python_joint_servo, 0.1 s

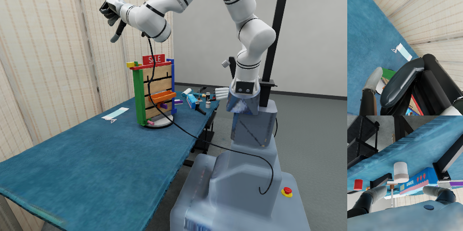R joints 3 -97 -32 -71 -99 106 -96, 195 -319 78, 66 -41 -63, 59 81 9, 61, tips -4 83 135, -14 135 153, -15 87 76, -34 79 72, -51 80 66. L joints -58 -27 9 -93 82 78 0, 500 292 507, 64 -28 -72, 47 -60 65, 83, tips 5 74 141, 18 147 151, 21 87 84, 37 78 73, 54 80 67. Camera 1 906 486, 34 -85 -40, -93 -37 -1
right.servo_j([0.056, -1.693, -0.555, -1.245, -1.720, 1.857, -1.682])
right.gripper.move(0.061)
right.move_thumb(-0.004, 0.083, 0.135)
right.move_index(-0.014, 0.135, 0.153)
right.move_middle(-0.015, 0.087, 0.076)
right.move_ring(-0.034, 0.079, 0.072)
right.move_little(-0.051, 0.080, 0.066)
left.servo_j([-1.011, -0.464, 0.165, -1.616, 1.439, 1.370, 0.002])
left.gripper.move(0.083)
left.move_thumb(0.005, 0.074, 0.141)
left.move_index(0.018, 0.147, 0.151)
left.move_middle(0.021, 0.087, 0.084)
left.move_ring(0.037, 0.078, 0.073)
left.move_little(0.054, 0.080, 0.067)

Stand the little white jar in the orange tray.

right.servo_j([0.033, -1.738, -0.547, -1.146, -1.712, 1.850, -1.715])
right.gripper.move(0.058)
left.gripper.move(0.089)
left.move_ring(0.037, 0.078, 0.072)
